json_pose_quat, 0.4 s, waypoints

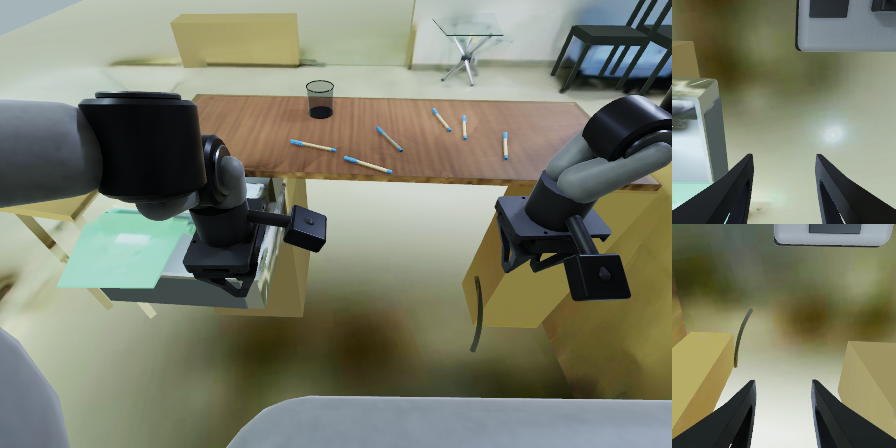R 337 -181 188, -1 -2 -100, -3 100 -2, 35. L 313 183 185, -2 0 -100, -100 -1 2, 39. Base. Camera 66 61 538, 70 1 -72, 1 -100 0
{"right": {"position": [0.337, -0.181, 0.188], "rotation": [0.006, 0.013, -1.000, 0.009], "gripper": 0.035}, "left": {"position": [0.313, 0.183, 0.185], "rotation": [0.006, 0.709, -0.705, -0.006], "gripper": 0.039}, "base": [0.000, 0.000, 0.000]}

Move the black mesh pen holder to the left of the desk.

{"right": {"rotation": [0.005, 0.013, -1.000, 0.010], "gripper": 0.036}, "left": {"rotation": [0.007, 0.709, -0.705, -0.005]}, "base": [0.020, -0.003, 0.000]}
